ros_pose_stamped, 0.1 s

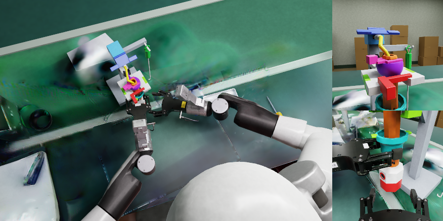R 483 -94 97, 66 71 -23, 73 -68 0, 68. L 517 -45 166, 93 -37 0, -37 -93 0, 41. Camera 153 50 1059, 28 -17 -95, -52 -86 0
right_pose: {position: {x: 0.4834, y: -0.0941, z: 0.0970}, orientation: {x: -0.720, y: -0.313, z: -0.568, w: 0.249}}
right_gripper: {position: 0.0682}
left_pose: {position: {x: 0.5165, y: -0.0454, z: 0.1657}, orientation: {x: 0.693, y: -0.133, z: 0.695, w: 0.134}}
left_gripper: {position: 0.0411}

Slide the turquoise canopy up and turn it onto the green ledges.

right_pose: {position: {x: 0.4833, y: -0.0941, z: 0.0969}, orientation: {x: -0.719, y: -0.313, z: -0.568, w: 0.249}}
right_gripper: {position: 0.0689}
left_pose: {position: {x: 0.5163, y: -0.0453, z: 0.1655}, orientation: {x: 0.694, y: -0.133, z: 0.695, w: 0.134}}
left_gripper: {position: 0.0000}
